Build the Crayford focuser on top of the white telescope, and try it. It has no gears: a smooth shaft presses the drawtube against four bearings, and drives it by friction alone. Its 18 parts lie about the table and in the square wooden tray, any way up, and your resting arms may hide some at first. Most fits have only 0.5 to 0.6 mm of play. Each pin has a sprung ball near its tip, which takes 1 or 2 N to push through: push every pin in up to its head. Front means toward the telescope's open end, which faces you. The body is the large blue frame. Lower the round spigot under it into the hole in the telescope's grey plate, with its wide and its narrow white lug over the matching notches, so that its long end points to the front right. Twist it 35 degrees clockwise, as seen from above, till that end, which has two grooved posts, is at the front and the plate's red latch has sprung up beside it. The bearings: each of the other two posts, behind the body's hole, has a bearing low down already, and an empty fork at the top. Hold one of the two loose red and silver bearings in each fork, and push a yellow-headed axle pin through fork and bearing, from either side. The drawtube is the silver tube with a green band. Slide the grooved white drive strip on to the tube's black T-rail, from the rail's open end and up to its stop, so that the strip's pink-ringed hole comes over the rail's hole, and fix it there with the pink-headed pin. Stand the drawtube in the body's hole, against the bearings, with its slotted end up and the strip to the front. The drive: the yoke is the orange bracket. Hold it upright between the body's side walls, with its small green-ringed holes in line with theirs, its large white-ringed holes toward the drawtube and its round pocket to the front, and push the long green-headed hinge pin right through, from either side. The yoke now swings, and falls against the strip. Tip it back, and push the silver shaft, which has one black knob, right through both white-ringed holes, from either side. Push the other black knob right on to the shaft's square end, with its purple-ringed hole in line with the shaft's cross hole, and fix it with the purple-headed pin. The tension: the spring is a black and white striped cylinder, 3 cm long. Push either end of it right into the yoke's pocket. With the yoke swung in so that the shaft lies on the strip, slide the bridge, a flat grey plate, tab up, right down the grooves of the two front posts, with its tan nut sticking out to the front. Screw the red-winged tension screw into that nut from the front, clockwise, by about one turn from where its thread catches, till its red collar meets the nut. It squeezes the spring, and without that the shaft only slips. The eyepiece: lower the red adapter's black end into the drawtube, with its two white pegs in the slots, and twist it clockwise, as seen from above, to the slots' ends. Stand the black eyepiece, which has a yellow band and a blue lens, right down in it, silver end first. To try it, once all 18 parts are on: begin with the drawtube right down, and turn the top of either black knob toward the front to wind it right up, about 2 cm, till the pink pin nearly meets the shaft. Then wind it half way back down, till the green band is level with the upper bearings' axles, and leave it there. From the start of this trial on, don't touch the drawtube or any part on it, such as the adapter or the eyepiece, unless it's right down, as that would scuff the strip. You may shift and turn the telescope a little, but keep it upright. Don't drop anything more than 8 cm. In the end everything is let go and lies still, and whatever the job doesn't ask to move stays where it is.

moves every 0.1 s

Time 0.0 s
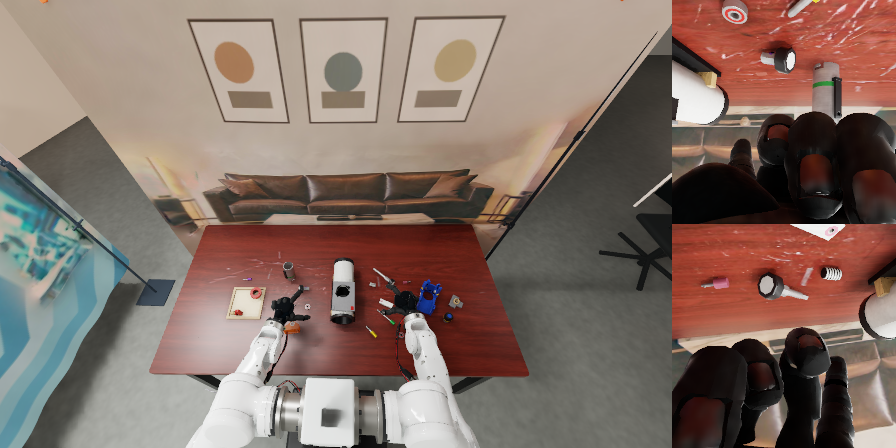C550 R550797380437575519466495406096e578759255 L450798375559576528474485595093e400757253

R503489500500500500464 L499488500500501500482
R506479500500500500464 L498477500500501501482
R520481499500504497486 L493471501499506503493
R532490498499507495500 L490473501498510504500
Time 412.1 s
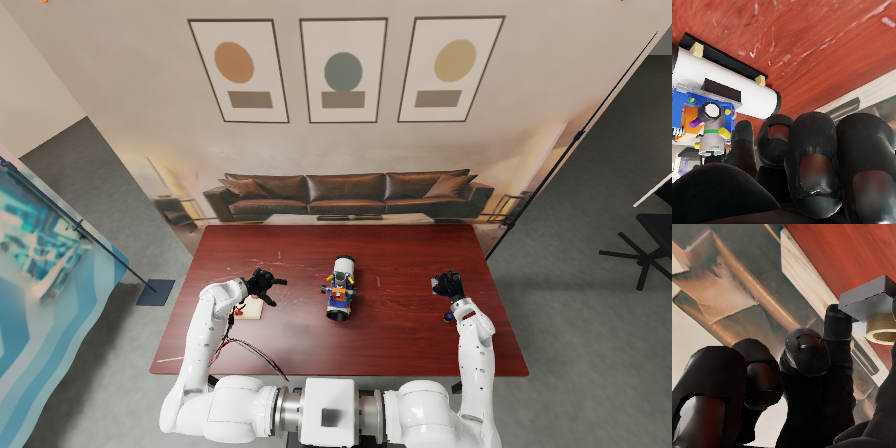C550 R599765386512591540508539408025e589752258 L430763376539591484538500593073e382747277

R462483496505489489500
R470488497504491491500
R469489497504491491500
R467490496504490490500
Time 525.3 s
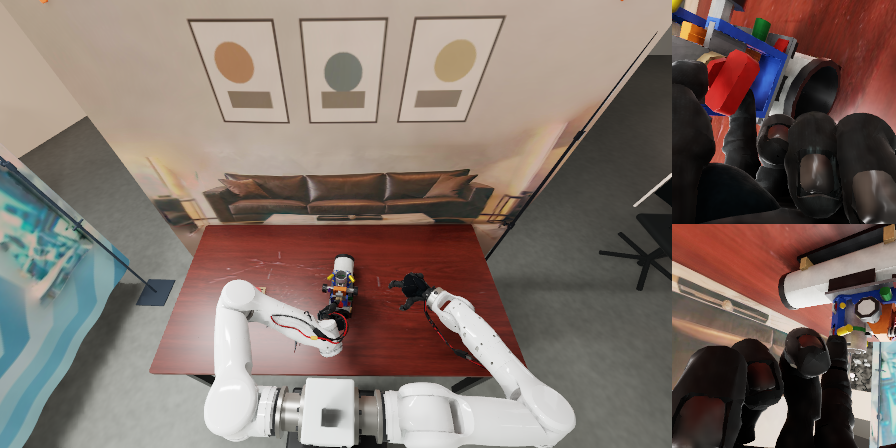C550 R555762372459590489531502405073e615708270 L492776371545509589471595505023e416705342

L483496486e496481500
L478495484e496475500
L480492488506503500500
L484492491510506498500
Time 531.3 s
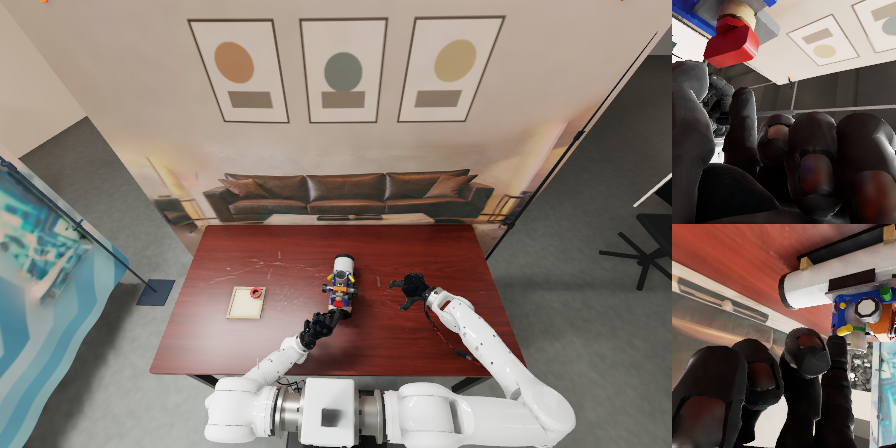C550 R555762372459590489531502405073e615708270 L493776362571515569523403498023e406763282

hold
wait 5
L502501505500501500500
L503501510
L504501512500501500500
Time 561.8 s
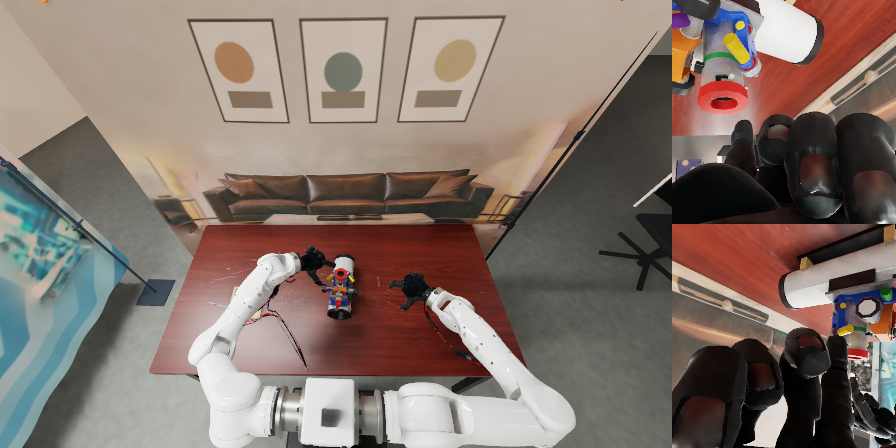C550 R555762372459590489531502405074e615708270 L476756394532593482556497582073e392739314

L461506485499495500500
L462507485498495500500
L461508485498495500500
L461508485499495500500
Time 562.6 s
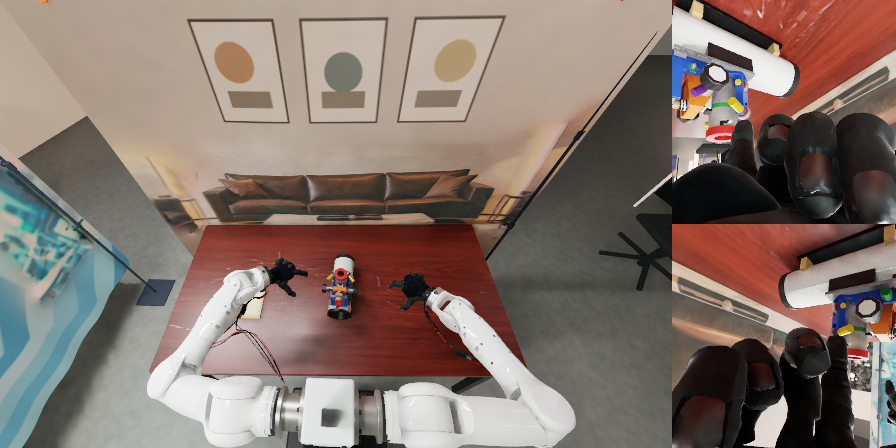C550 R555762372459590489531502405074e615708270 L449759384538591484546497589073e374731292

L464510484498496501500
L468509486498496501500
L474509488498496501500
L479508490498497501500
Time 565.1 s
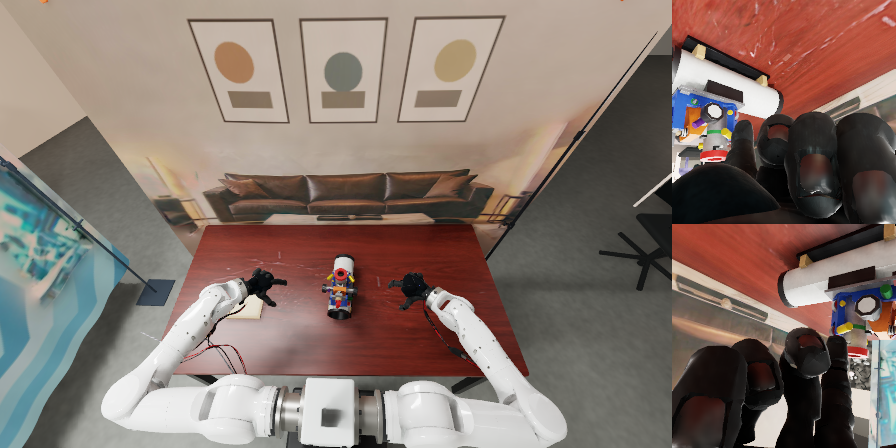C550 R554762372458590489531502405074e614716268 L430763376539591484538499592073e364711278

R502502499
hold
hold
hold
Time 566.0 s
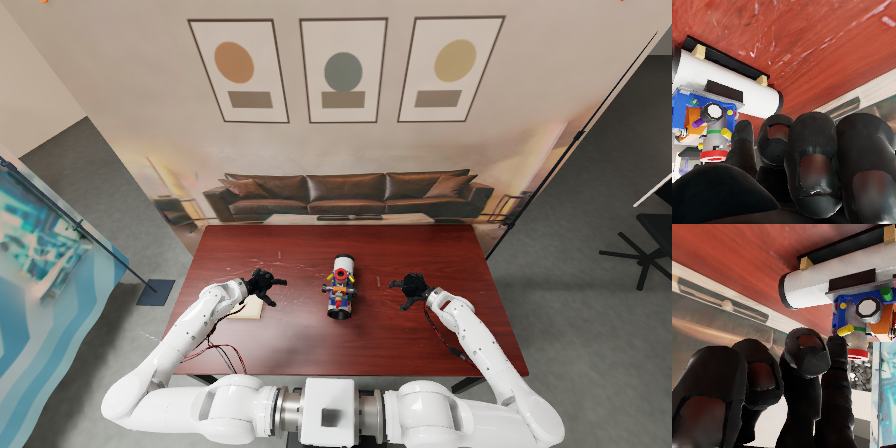C550 R555762372459590489531502405067e613718267 L430763376539591484538499593073e364711278

R521510500500505497473
R531517501500508496489
R533519500500508495500
R528517500499507496500
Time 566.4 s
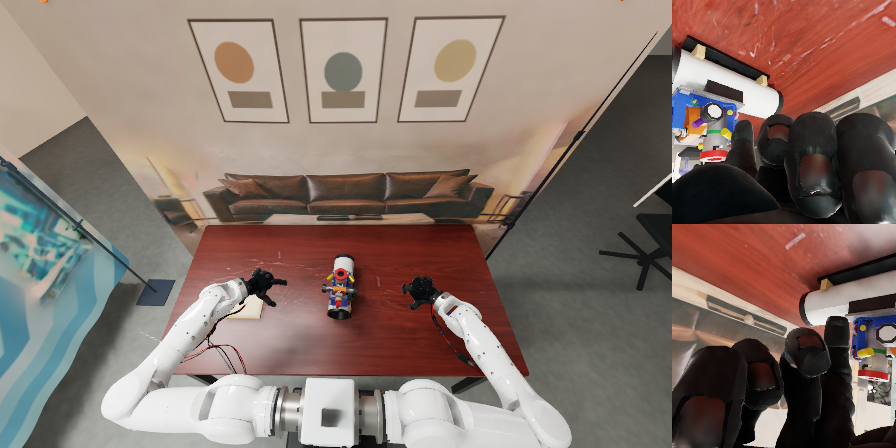C550 R565768372463592493522501402047e614715264 L430763376539591484538499593073e364711278

R528516500499507497500
R531518501500508497500
R535521500500509496500
R522513500500506497500
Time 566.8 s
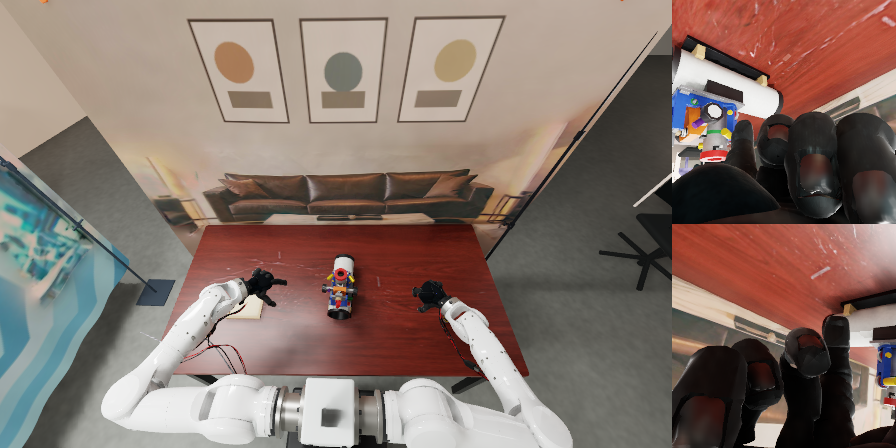C550 R577775372467594496512500401047e613716261 L430763376539591484538499593073e364711278

R521512500500506498500
R527515501500507497500
R534521500500508496500
R521513500500505498500
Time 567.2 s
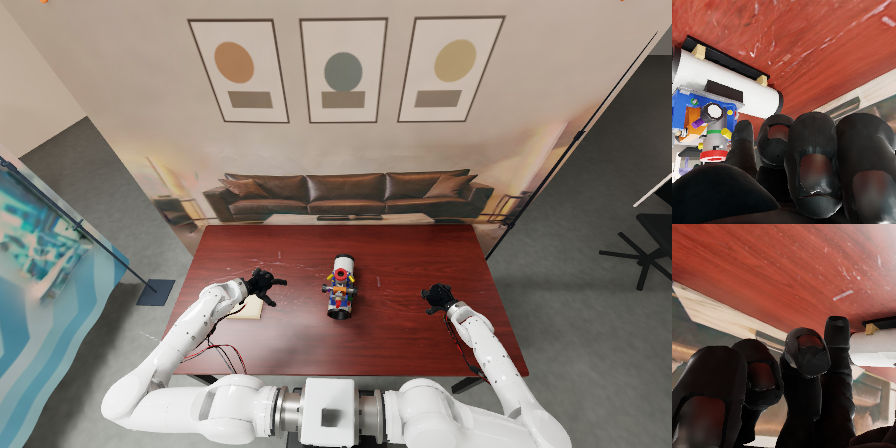C550 R586780371470596499504500400047e612717259 L430763376539591484538499593073e364711278

R521514500500505498500
R527516501500507497500
R534520501500509496500
R520512501500505498500
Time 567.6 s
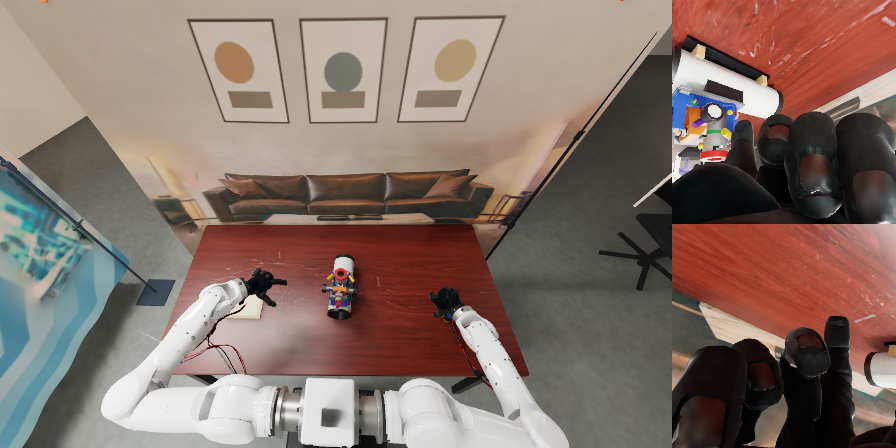C550 R596787371474597501495500400047e612719259 L430763376539591484538499593073e364711278

R520513501500505498500
R526516501500506497500
R533521500500508496500
R520512501500505498500
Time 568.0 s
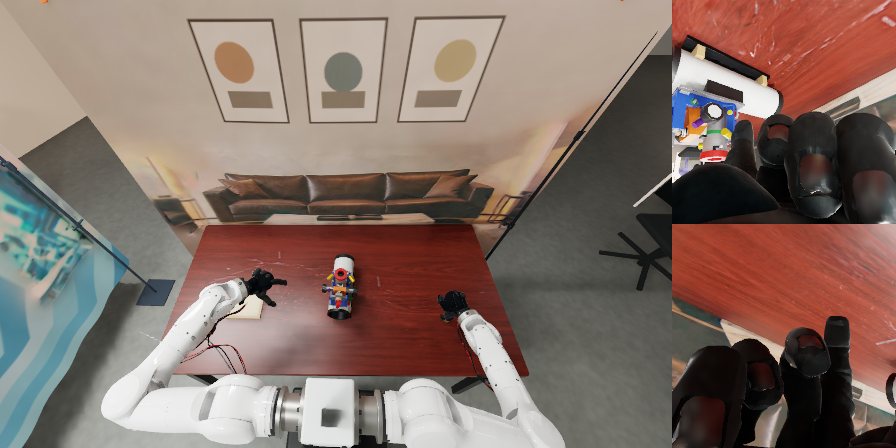C550 R605793371478598502488500401047e611722259 L430763376539591484538499593073e364711278

R517512501500505498500
R519513502501505498500
R520515501500505498500
R517512501500505498500
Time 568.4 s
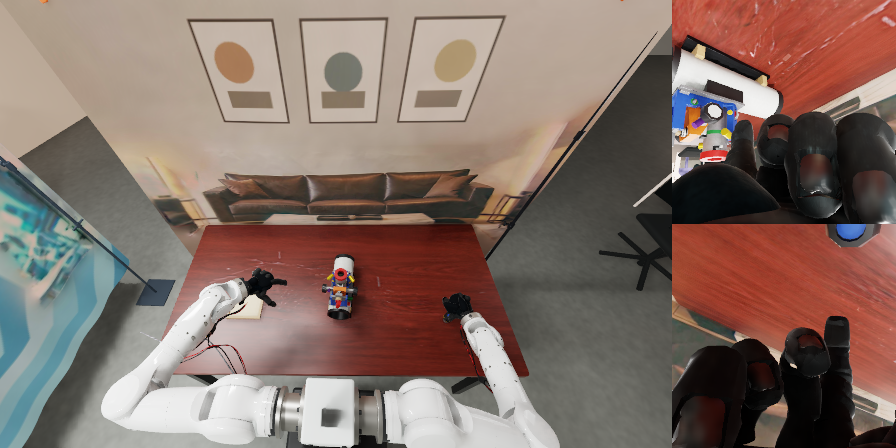C550 R612798371481598504482500402047e610725260 L430763376539591484538499593073e364711278

R511507502501503499500
R508507501501502499500
R507507501
R507507501500502500500
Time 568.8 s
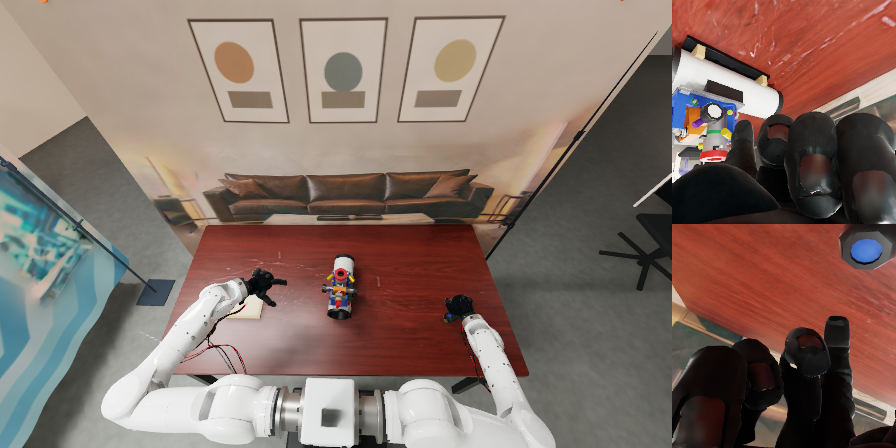C550 R615801371483598505479501402047e609727260 L430763376539591484538499593073e364711278

R506506501
R506505501
R506505500500501499500
R506505501
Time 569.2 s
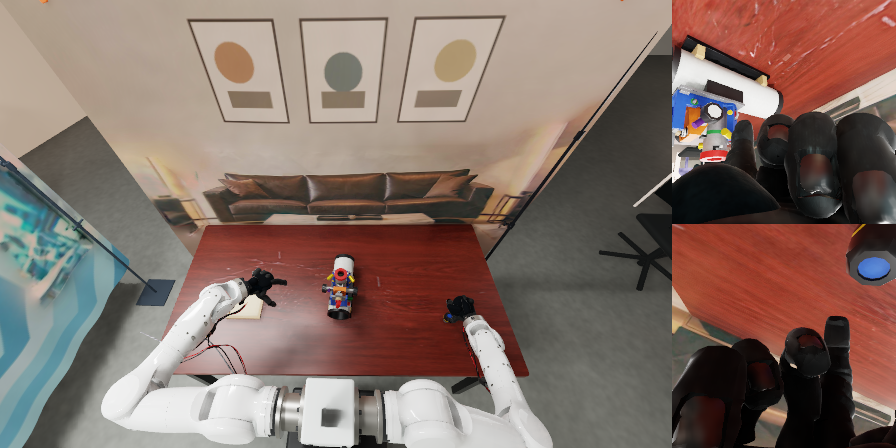C550 R617803371483598505478501402047e608728261 L430763376539591484538499593073e364711278

R504504501
R502502501
hold
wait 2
R501507501500498500500
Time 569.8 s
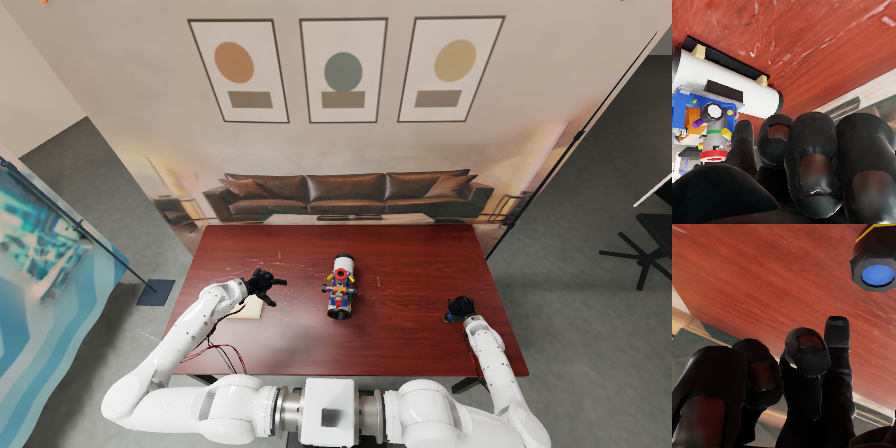C550 R618804371483598505478501402047e608729262 L430763376539591484538499593073e364711278

R501513501500495500500
R501515500500495500500
R501508501
R501506501
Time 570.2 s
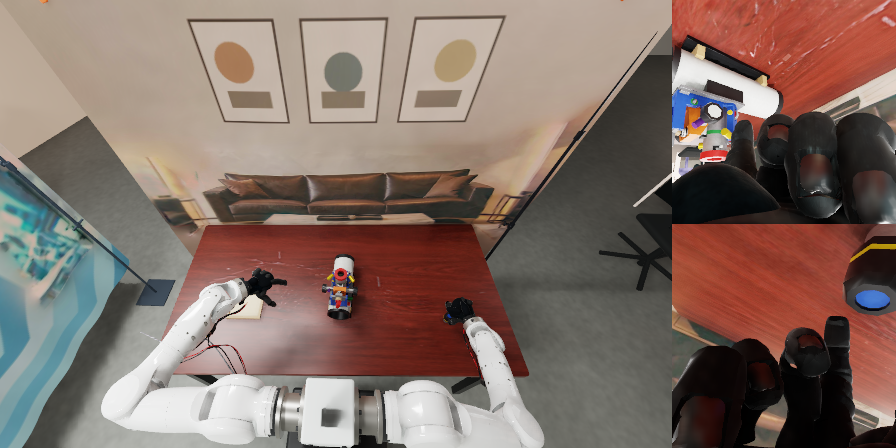C550 R618809371483599504483501401047e607732264 L430763376539591484538499593073e364711278

R500506501
R500508500500499500500
R500505500
R501504501
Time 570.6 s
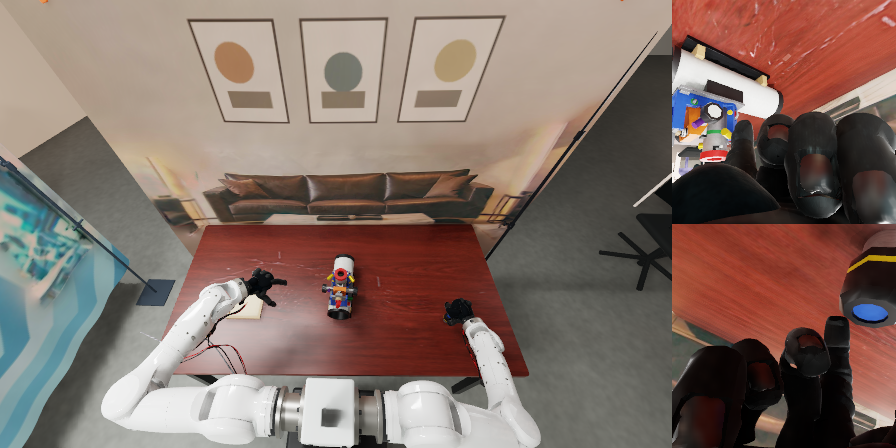C550 R618811371483599504484501401047e606734265 L430763376539591484538499593073e364711278

R501505501
R501507500
R500505500
R500502500
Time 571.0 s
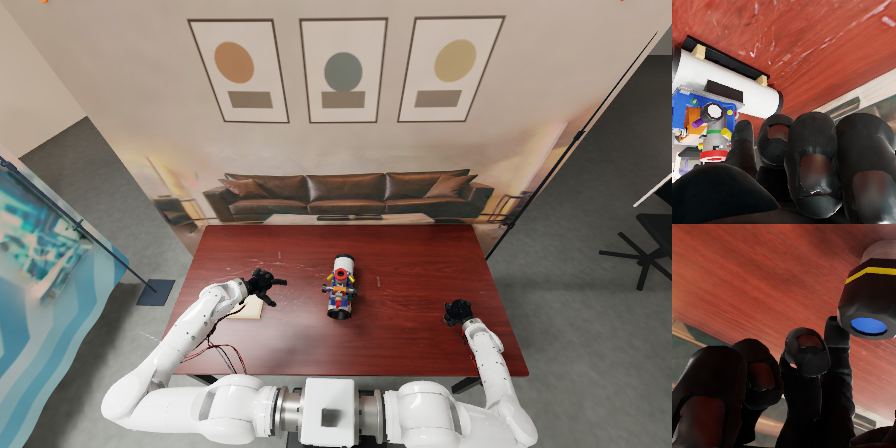C550 R618813371483599504484501401047e605735266 L430763376539591484538499593073e364711278

hold
hold
hold
R500500500500500500478
R500500500500500500478
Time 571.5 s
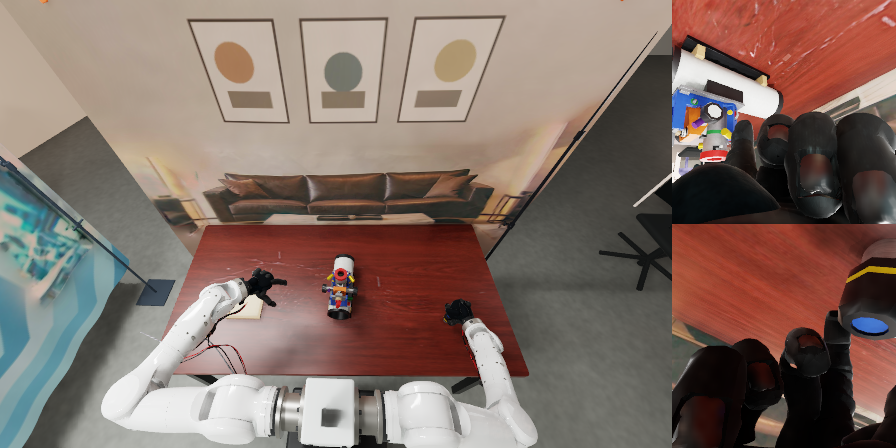C550 R618813371483599504484501401035e605735266 L430763376539591484538499593073e364711278

R500500500500500500491
hold
hold
hold
R500500500500500500507
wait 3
Re492512496
Re483524493
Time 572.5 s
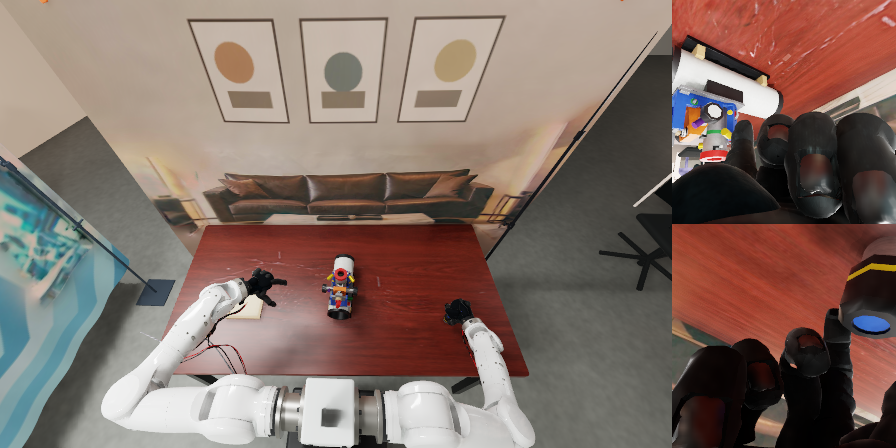C550 R618813372484599503485501401033e604737265 L430763376539591484538499593073e364711278

Re478529493
hold
R502500499
R502502497
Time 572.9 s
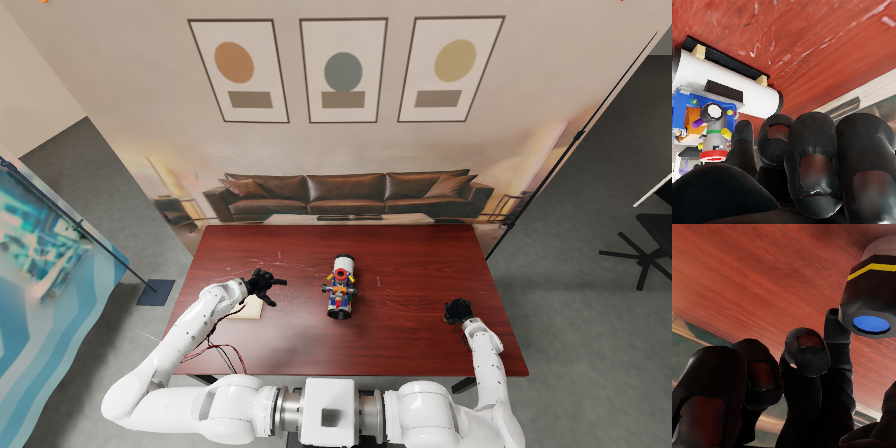C550 R618813372483598505484502401033e600742264 L430763376539591484538499593073e364711278

R501503497
R500502498
R500501499
hold
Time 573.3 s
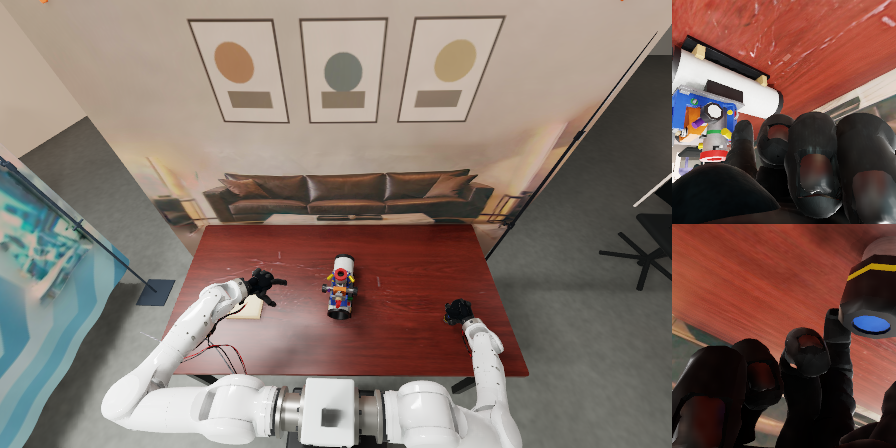C550 R618813372483598504484501401033e599743264 L430763376539591484538499593073e364711278

hold
hold
hold
R500490499
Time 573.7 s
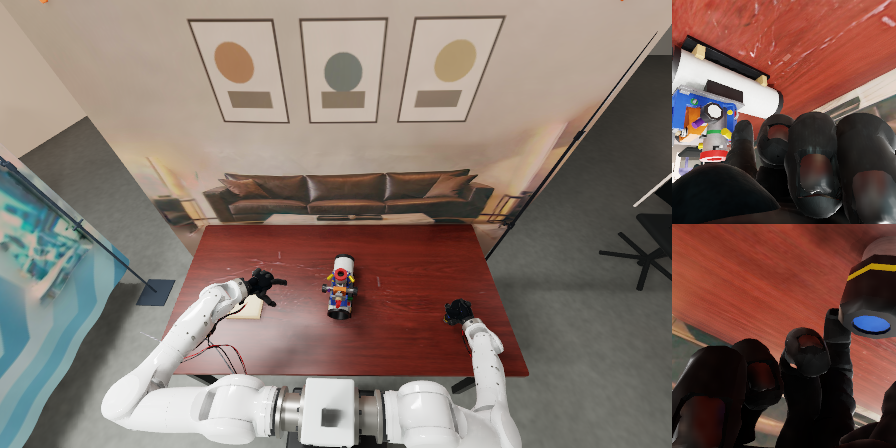C550 R618813371483598504484501401033e599743263 L430763376539591484538499593073e364711278

R500480499
R497467502
R493461502
R487453503501498499500
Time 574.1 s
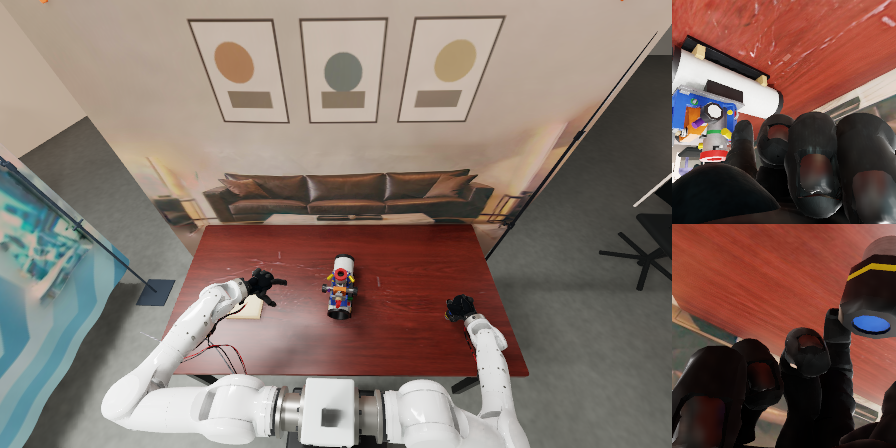C550 R616801371483599503484500401033e601740259 L430763376539591484538499593073e364711278

R483449504501497499500
R478447506501496500500
R476447506501496500500
R472448506501497499500
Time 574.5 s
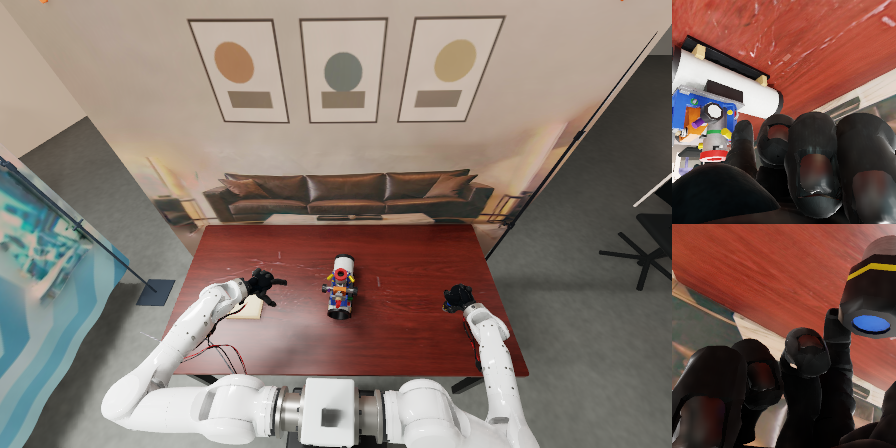C550 R608781373483599502488500401033e604735256 L430763376539591484538499593073e364711278

R470450507501497499500
R465453508501496500500
R464454509501496500500
R459457511501496500500
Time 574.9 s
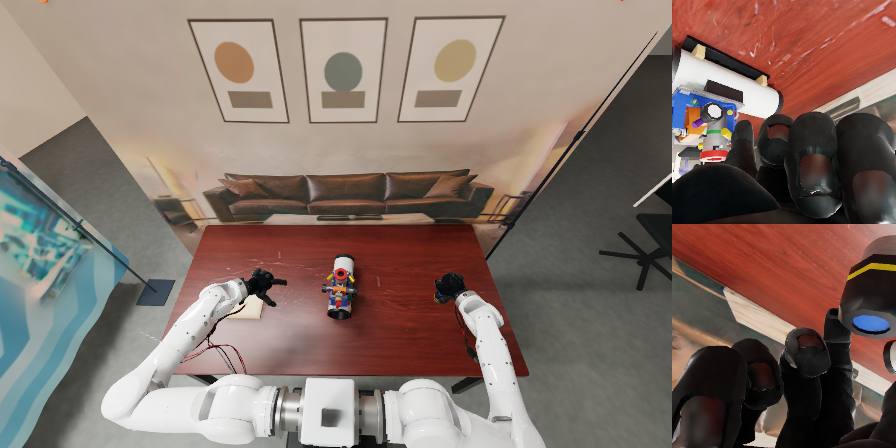C550 R594763376483599501492500400033e606732258 L430763376539591484538499593073e364711278

R456460512501496499500
R458470510501496499500
R462478509501497500500
R465483508501497500500
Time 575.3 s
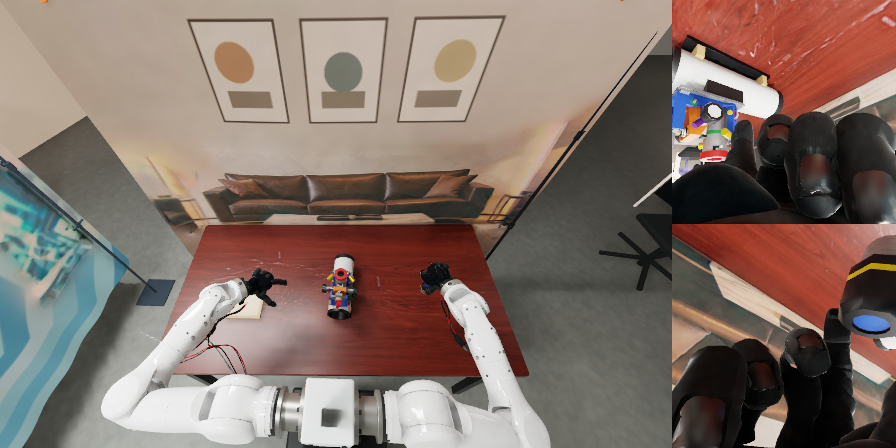C550 R579753380483599501496500400033e608729264 L430763376539591484538499593073e364711278

R477488505
R477490505
R471490507500498500500
R462487508500496500500
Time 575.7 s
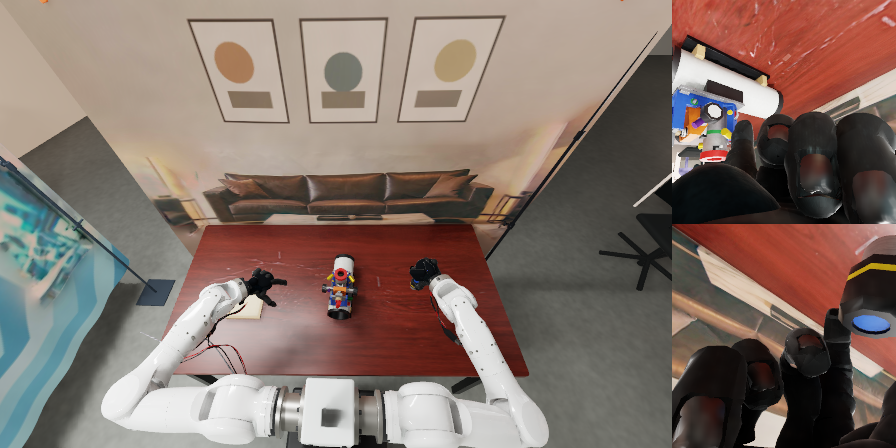C550 R569750383484599500498500400033e609728270 L430763376539591484538499593073e364711278

R476491505
R476492506
R470493507500499501500
R461491508501497501500
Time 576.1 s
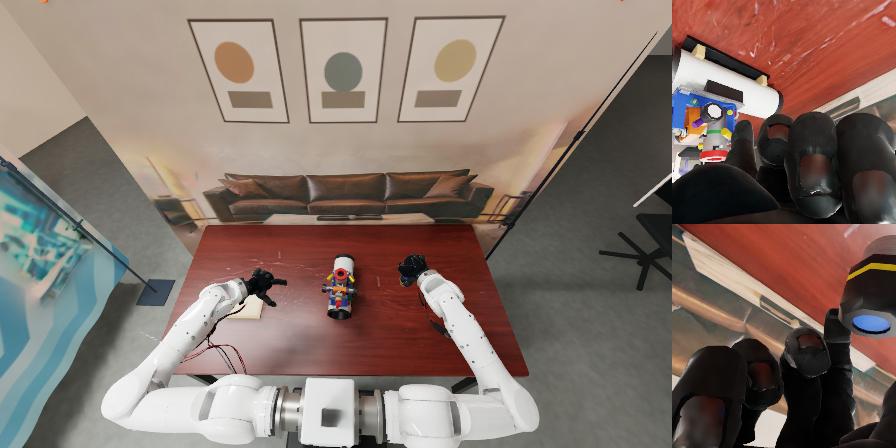C550 R558747385484599499500499400033e607730278 L430763376539591484538499593073e364711278

R475493506
R475494506501498500500
R470495508500498500500
R461494508500497501500
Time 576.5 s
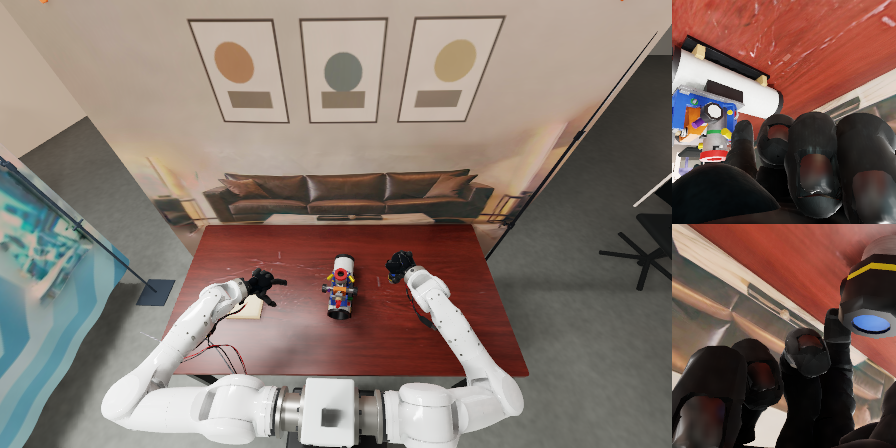C550 R547746388484599499503499400033e603734286 L430763376539591484538499593073e364711278

R476495506
R476497506501498500500
R471498508
R461497508500497501500
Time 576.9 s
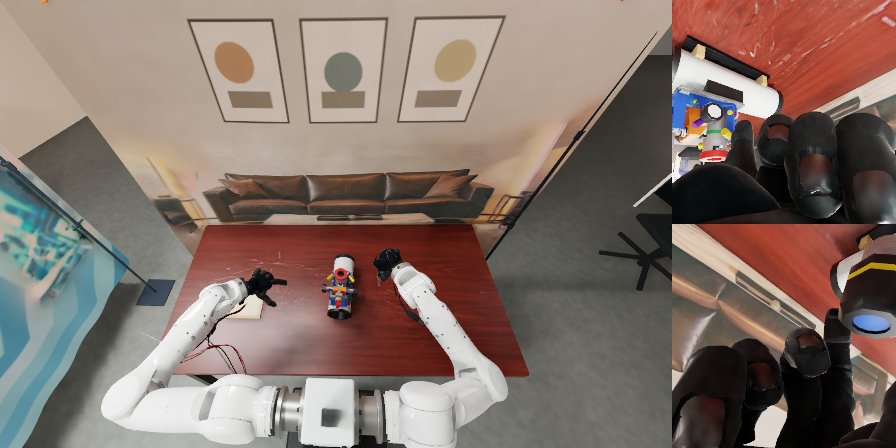C550 R536745391484599499505500400033e598738294 L430763376539591484538499593073e364711278

R476497505
R477498506
R471499508500499500500
R461499508500497500500
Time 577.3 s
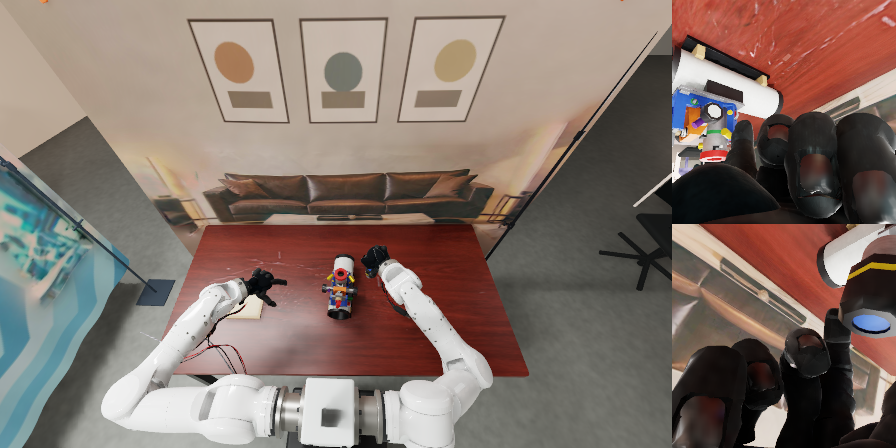C550 R525745393484599498508500400033e591741302 L430763376539591484538499593073e364711278

R476498506
R476499505
R471499508500499500500
R461500507500497501500
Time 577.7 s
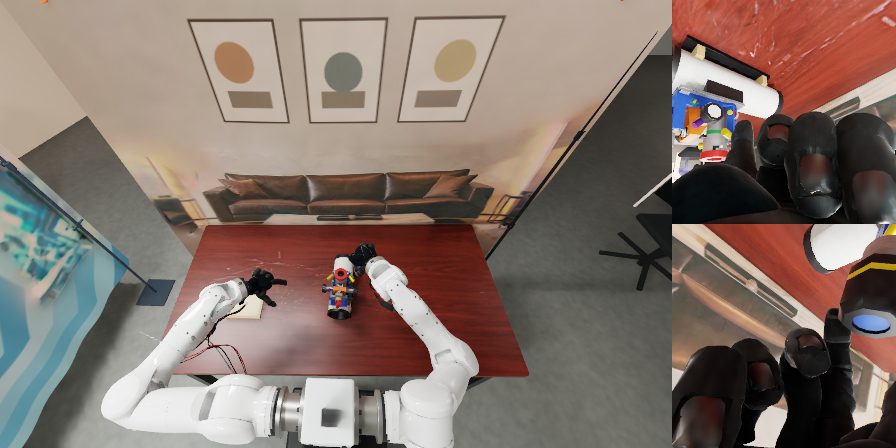C550 R514745396484599498510500400033e584742309 L430763376539591484538499593073e364711278

R477499506
R480502505500498500500
R479503506
R476503505
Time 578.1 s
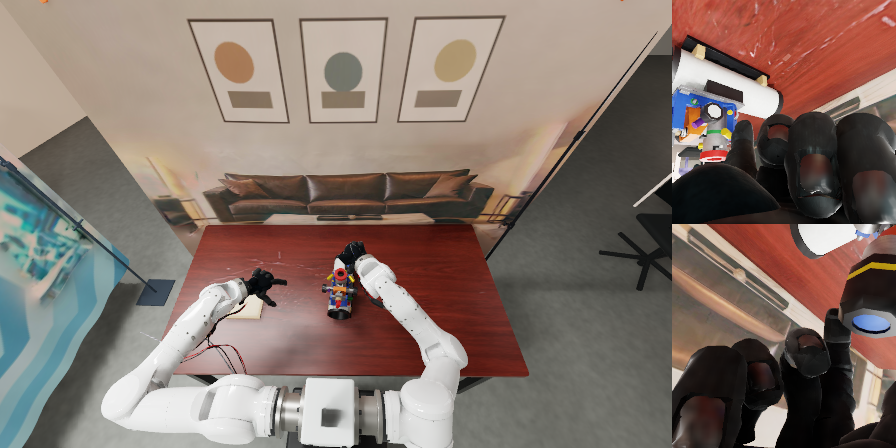C550 R505746398484599498512500401033e578743313 L430763376539591484538499593073e364711278

R481502504500499500500
R488501503
R492504503
R494506503
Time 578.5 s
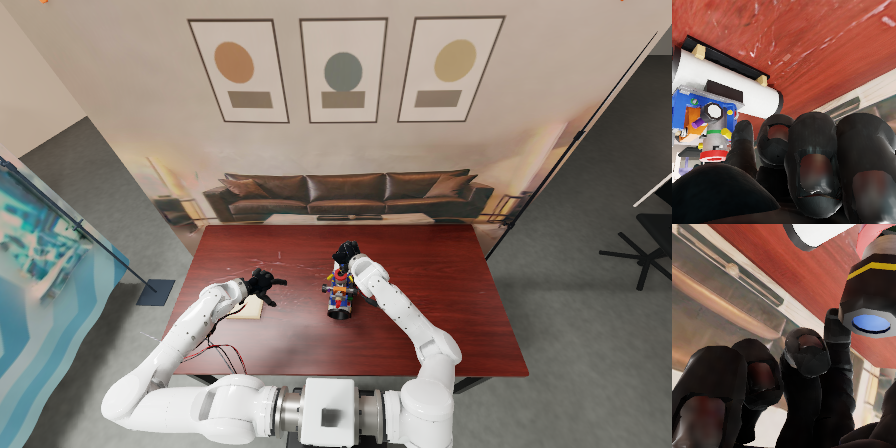C550 R500747399484599498513500401033e574743315 L430763376539591484538499593073e364711278

R495507502
R495507501
R496507501
R495507501
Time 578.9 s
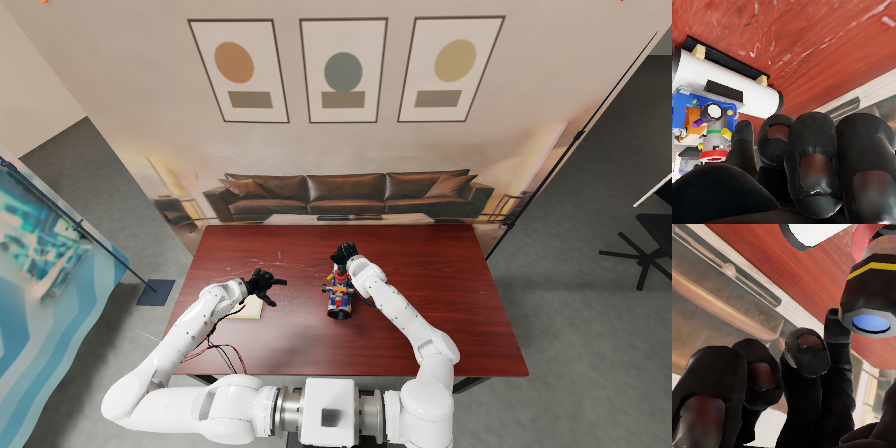C550 R498749400484599498513500401033e573744315 L430763376539591484538499593073e364711278

R496507501
R497504501
R499502501
hold
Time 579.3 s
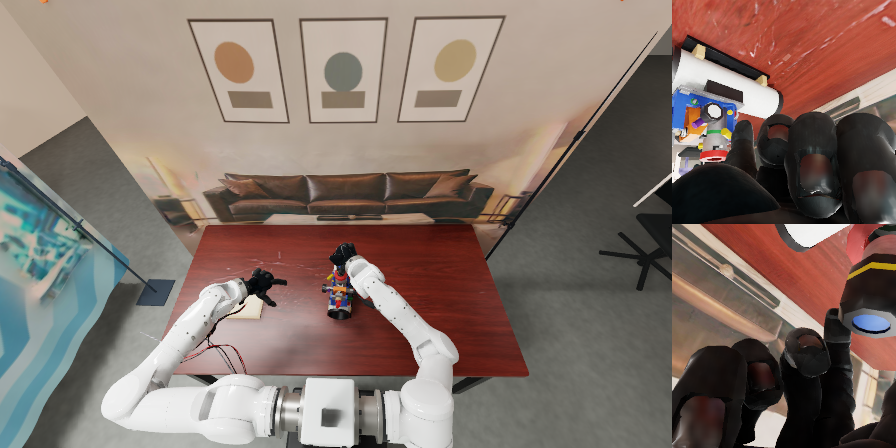C550 R497751400484599498513500401033e572745315 L430763376539591484538499593073e364711278

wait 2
R500502500
R500504500
R500506500
R500506500
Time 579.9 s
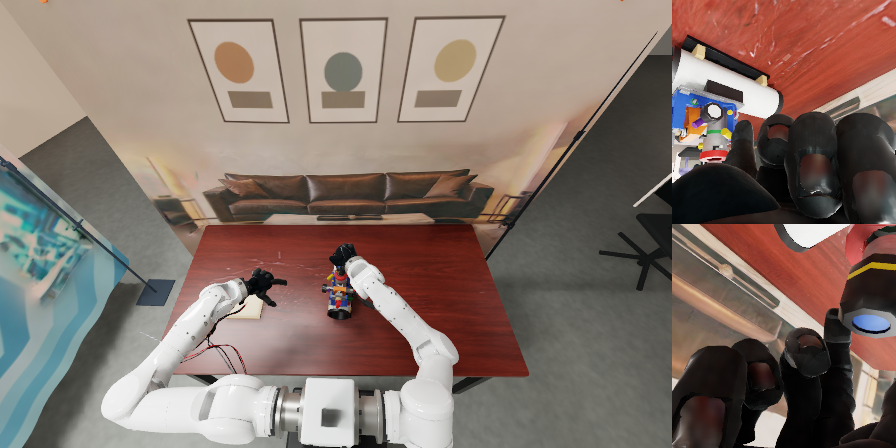C550 R497752400484599498513500401033e572745315 L430763376539591484538499593073e364711278

R501506500
R501507500
R501507500
R501508500
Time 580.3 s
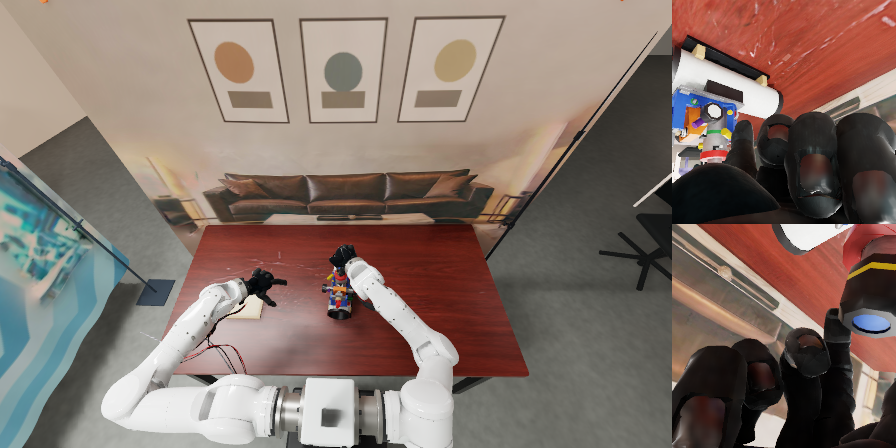C550 R497754400484599498513500401033e572746314 L430763376539591484538499593073e364711278

R500508500
R500508500
R501507499
R501507499
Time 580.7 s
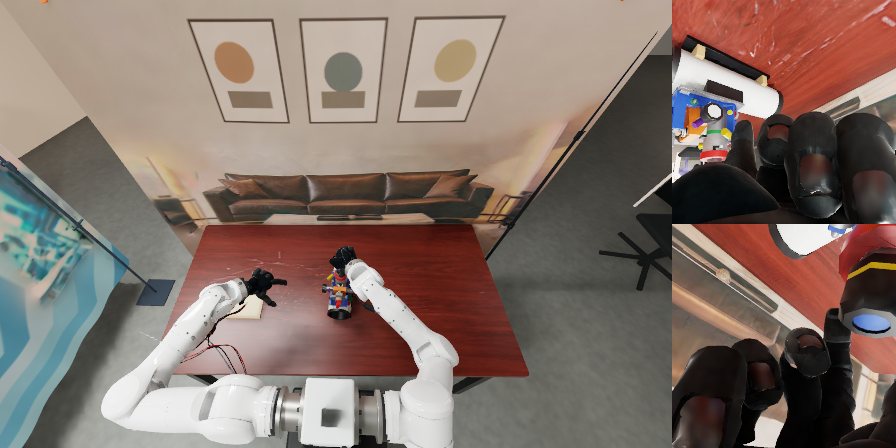C550 R497757400484599498513500401033e572746313 L430763376539591484538499593073e364711278

R500507500
R500507500
R501505500
R501502499
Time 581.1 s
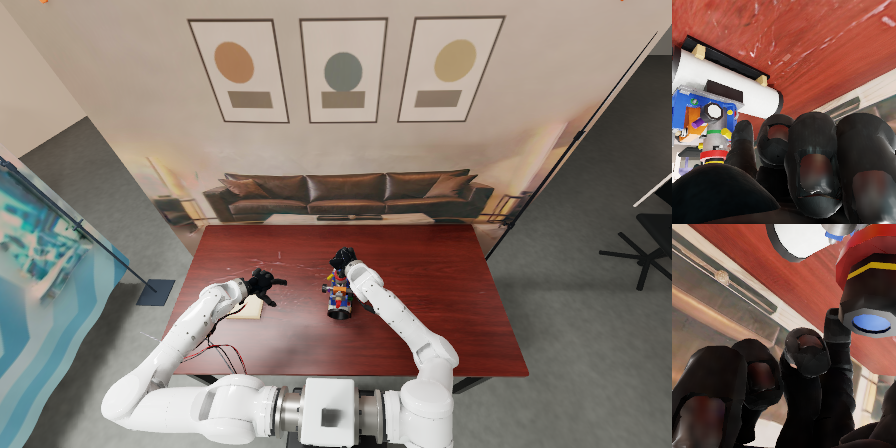C550 R497758400484599498513500401033e572747313 L430763376539591484538499593073e364711278

hold
hold
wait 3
R500501500499500500521
R500501500499500500521
